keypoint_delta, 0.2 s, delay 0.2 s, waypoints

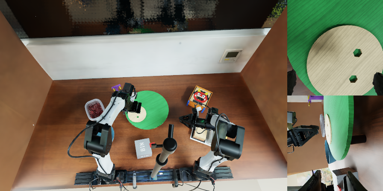R 216 880 405, -91 27 32, 26 96 -10, 23. L -86 879 478, 18 96 23, 97 -14 -18, 91. Camera 1012, -1 83 55, 100 2 0

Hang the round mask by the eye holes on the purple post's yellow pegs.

R501500501489459502511541495 L498524494495500500504499499
